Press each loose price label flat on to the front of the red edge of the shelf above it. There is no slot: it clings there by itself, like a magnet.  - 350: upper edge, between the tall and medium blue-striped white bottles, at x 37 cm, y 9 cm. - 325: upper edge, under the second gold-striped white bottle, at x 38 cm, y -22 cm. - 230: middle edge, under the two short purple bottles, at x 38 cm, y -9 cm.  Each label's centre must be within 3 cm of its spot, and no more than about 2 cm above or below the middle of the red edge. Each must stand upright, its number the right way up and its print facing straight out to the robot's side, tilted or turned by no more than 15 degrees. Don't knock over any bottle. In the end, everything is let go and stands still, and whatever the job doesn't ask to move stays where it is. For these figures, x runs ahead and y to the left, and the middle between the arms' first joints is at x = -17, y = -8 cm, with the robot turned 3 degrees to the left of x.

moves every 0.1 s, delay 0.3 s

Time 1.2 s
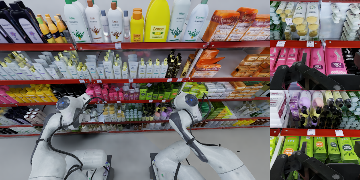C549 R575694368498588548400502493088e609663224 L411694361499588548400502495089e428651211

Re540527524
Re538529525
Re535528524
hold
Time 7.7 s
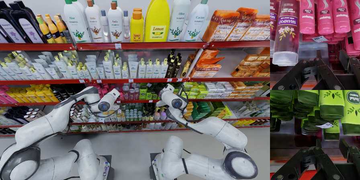C549 R548684410477549584404501473039e634661266 L455694402499559581400498500040e383638261

R498500509 L503505513
R499500507 L501505511
R499500506 L499505510
R499501505 L498504509
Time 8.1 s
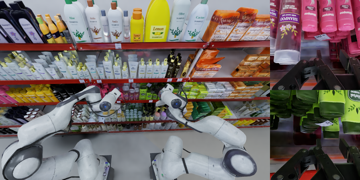C549 R547684412476547585404502472039e634661268 L456694404499557582400499500040e385637263

R499501504 L498504509
R499501503 L498504508
R500500502 L498504506
L498503503
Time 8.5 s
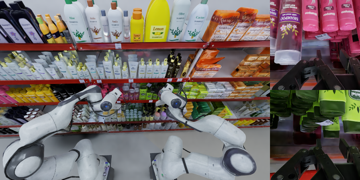C549 R546684413476547585404502472039e634660269 L457694405499557582400498499040e386636264

L498501501
hold
L498499499
L498499498
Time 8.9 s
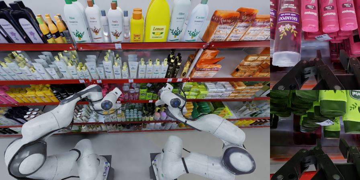C549 R546684413476547585404502472039e633659270 L457696407498557582400498499040e388635266

L499499498
L500499498
L500499497
L500499497
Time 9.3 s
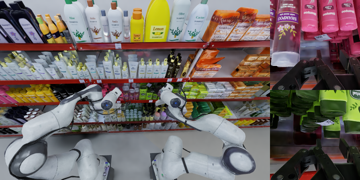C549 R546684414476547585404502472039e633659270 L457696407498557582400498499040e389634266

L500499497
L500499497
L500499497
L500499497
L500500498
L499500498
L499500498
L499500498
L499500498
L500500498
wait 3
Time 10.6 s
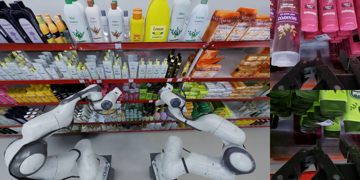C549 R546684414476547585404502472039e633659270 L457696407498557582400498499040e389634265

hold
hold
hold
R500502503501499501474 L500502504501499500520
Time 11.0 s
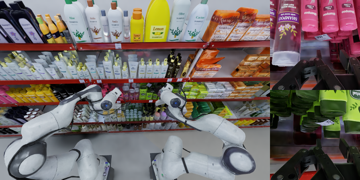C549 R546684414476547585404502472039e633659270 L457695407498557582400498499040e388635265

R499503506501497501474 L500503509501498500520
R497507515503494501475 L501507519503495499518
R495508524504491502491 L503510528504493498505
R492510532504490501500 L504516538504491498500
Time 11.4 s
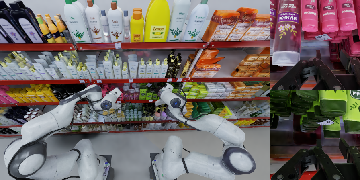C549 R546684414476547585404502471031e633659270 L457695407498557582400498499049e389635265

R490511538504490501500 L508520546504491499500
R488511538503492500500 L510522550503493500500
R487509535503494499500 L511522548502495501500
R490505527503496499500 L510518541501498502500
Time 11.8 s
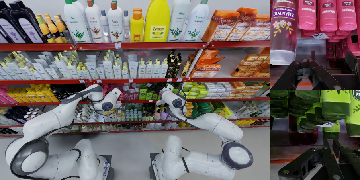C549 R546688418468543584406500465014e635661276 L455697410495554584400501493060e391633268

R492502523502498499500 L508516536
R494500519 L506513531
R496500517 L505511527
R497499515 L505509524
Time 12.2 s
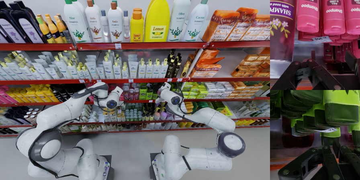C549 R542693426463542583409501459014e636664287 L456702419491552585401502488060e401629276

R497499514 L506508522
R497498514 L506508521
R497498514 L506508521
R498498513 L506507519
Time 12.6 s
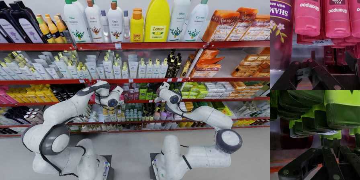C549 R541695429463542583409502458014e636665291 L455705423490552585401501488060e407628280

R499497512 L506507519
R499497512 L506506518
R500496510 L506505516
R500495509 L506504515
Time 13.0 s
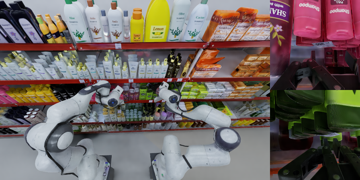C549 R540696431463542583409501458014e636665294 L455707425490553585401502488060e410627282

R500495508 L506502514
R501494508 L506502513
R501494508 L506502513
R501494508 L506502512
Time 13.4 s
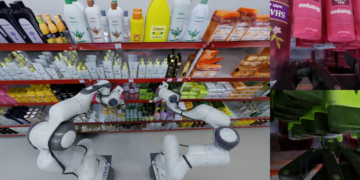C549 R540697432462542583409501458014e636665295 L455708426490552585401501487060e412627283

R500495507 L505503511
R499497504 L504504508
R499498502 L503504505
L501504502
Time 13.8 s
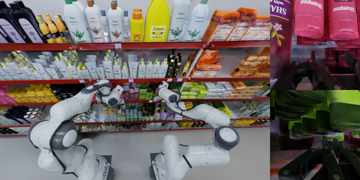C549 R540696433463542583409501458014e636666295 L456707428491552585401502488060e413627284

hold
L499500498
L498499497
L498498497
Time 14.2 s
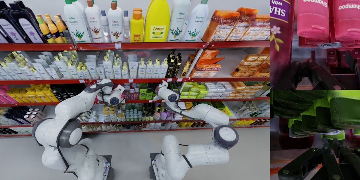C549 R539695434463541583409501459014e636667297 L457708430490551585401500488060e417626286

L498498497
L499498497
L499498497
L499498497
L499498497
L499498497
L499499497
L499500497
L499501497
L499502498
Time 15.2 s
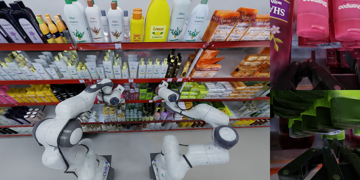C549 R540695434463541583409501459014e636667297 L457708430490551585401501488060e417626286

L499502499
hold
hold
R500501498
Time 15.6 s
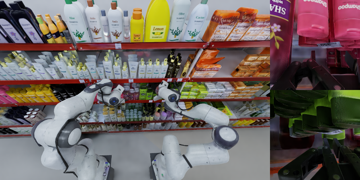C549 R540695434463541583409501459014e636667297 L457708430491552585401502488060e416626286

hold
hold
hold
hold
hold
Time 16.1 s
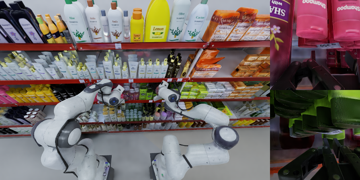C549 R540695434463541583409501459014e636667296 L456708430491552585401501488060e416626286

hold
R499501501
R499502502
R499502502
R499503503
R499504503
R499505503
R499507503
R499509503
R498510503
R498510503
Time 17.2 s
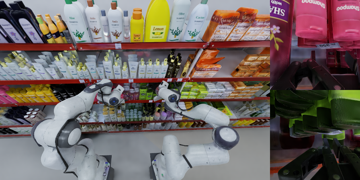C549 R540695434463541584409502459014e636667296 L456708430490552585401501488060e416626286

R497509503
R496507503
R496506503
R496506503
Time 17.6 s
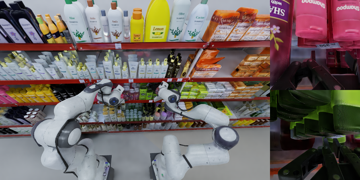C549 R541697434464541584409504459014e637667296 L456708430490552585401501488060e416626286

R496506503
R496506503
R496505503
R496505503
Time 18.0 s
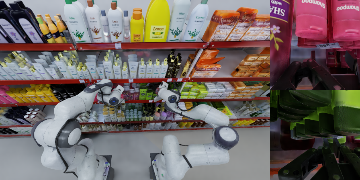C549 R541698434464541584409504459014e637667296 L456708430490552585401501488060e416626286

R497505503
R498505502
R499505502
R500505502
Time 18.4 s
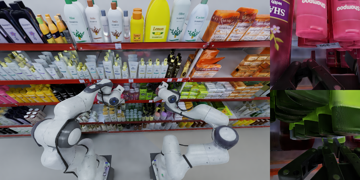C549 R540698434463541584409502459014e637668297 L456708430490552585401501488060e416626286

R501505501
R502505501
R503505501
R505505501
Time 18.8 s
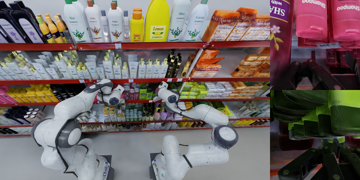C549 R540698434463540584409502459014e637669297 L456708430490552585401501488060e416626286

R508506501
R511506501
R513506500
R515506499
R517506498
R519506498
R521506498
R519506498
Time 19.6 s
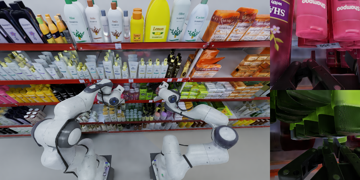C549 R541698435463540584409500459014e638669297 L456708430490552585401501488060e416626286

R519506498
R519506498
R519506498
R518506498
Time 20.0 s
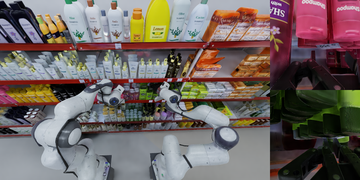C549 R543697435463539584409501459014e638669296 L456709430490552585401500488060e417626286

R517506498
R515507499
R514507499
R513507499
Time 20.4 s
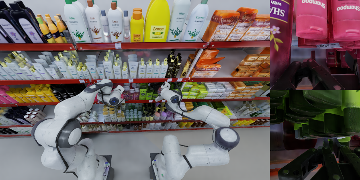C549 R545697435463539584409501459014e638669295 L456708430490552585401500488060e417626286

R513507499
R513507499
R513507499
R513507499
R513507499
R513507499
R514507498
R515507498
R518507497
R520507497
R520507497
R519507496
R517507497
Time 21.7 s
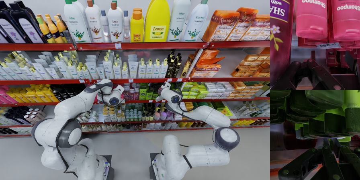C549 R545697435462539584409500459014e638670295 L456708430490552585401501488060e417626286

R514508497
R513508496
R512508496
R512508496
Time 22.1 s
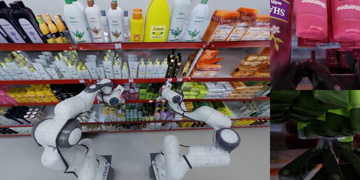C549 R547697435463539584409500459014e639670294 L456708430490552585401501488060e417626286

R512508496
R512508496
R512508496
R512508496
R512508496
R511508497
R509508497
R506507498
R503507499
R502506499
R500506500
R501504500
R502501500
R504497500
R505493499
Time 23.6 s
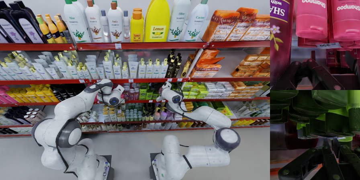C549 R547697435462539584409500459014e639670294 L456708430490552585401501488060e417626286

R504489495
R503485491499501497500
R501483488499504498500
R501483485499507498500
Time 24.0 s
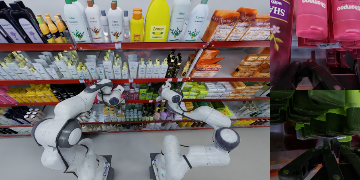C549 R546697435462540583409500459014e638669294 L456708430490552585401501488060e417626286

R502487485498513499539
R503491487497517499539
R504494490497520499538
R504495492497521499526
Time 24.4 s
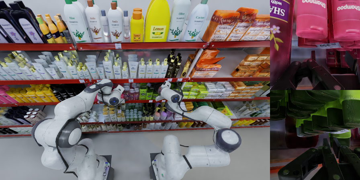C549 R545695434464541584408500461014e638669293 L456708430490552585401501488060e417626286

R504497494498522499513
R504498495498522499500
R502499496498522498500
R500499498497522498500
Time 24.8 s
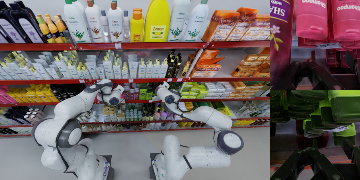C549 R546693431481544588402496481052e637666291 L456708430490552585401501488060e417626286

R498499499497522498500
R496500499496522498500
R496501498495523498500
R496500499495523498500
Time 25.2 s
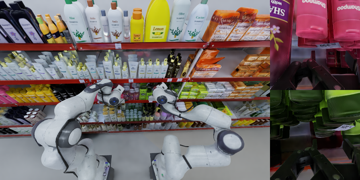C549 R548693430499546589400494503053e634661292 L456708430490552585401501488060e417626286

R496498501495523498500
R496496502496523498500
R497497504496521498500
R497497506497518497500
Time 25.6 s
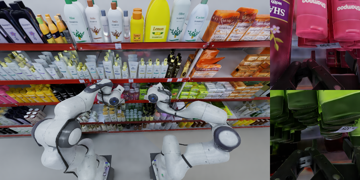C549 R548694429518550585403493525053e627653296 L456708430490552585401501488060e417626286

R498499509498513497500
R500502511498509497500
R501503510498506498500
R502504510498504498500
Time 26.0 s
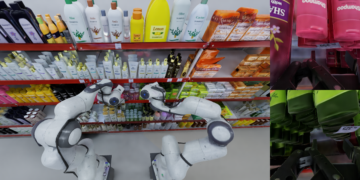C549 R548694429533553578410493542053e618646300 L456708430490552585401501488060e417626286

R500503509499503498500
R499503509
R497501508
R496500508
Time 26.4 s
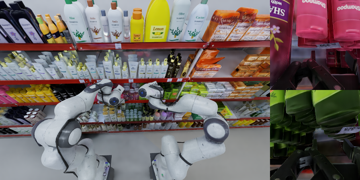C549 R549695432537553576412494547053e613643302 L456708430490552585401501488060e417626286

R496498509
R495497508
R495496507
R494495506
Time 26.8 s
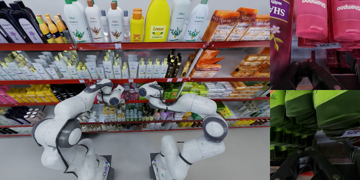C549 R550697433538554575413494548053e613643304 L456708430490552585401501488060e417626286

R494495505
R494495505
R496495503
R497497502
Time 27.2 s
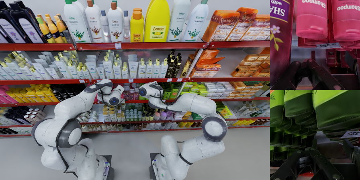C549 R550698434539554575413495549053e612643304 L456708430490552585401501488060e417626286

R499496501
R500496501
R501497501
R501497501
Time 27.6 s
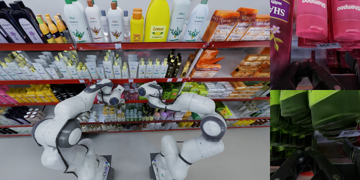C549 R549697435539553575413495548053e609641304 L456708430490552585401501488060e417626286

R501497501
R501497501
R501497501
R501496500
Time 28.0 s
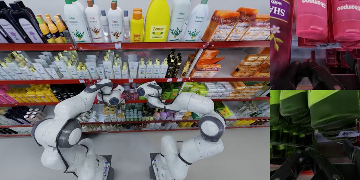C549 R548697435540552575413496549053e607639304 L456708430490552585401501488060e417626286

R500494499
R497492495
R494489491
R486487489500501498500
R479485487501502497500
R476486491502504494500
R475489496503505493500
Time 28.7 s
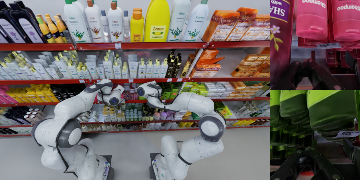C549 R547697434539554575413495549053e606639303 L456708430490552585401501488060e417626286

R479491500503505494500
R488498504502505495500
R497504507501504495500
R500500500500500500500
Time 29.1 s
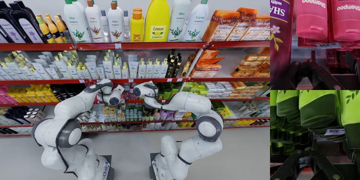C549 R540694432541552575413497550053e602637304 L456708430490552585401501488060e417626286

hold
R501498499
R502499498
R503499497
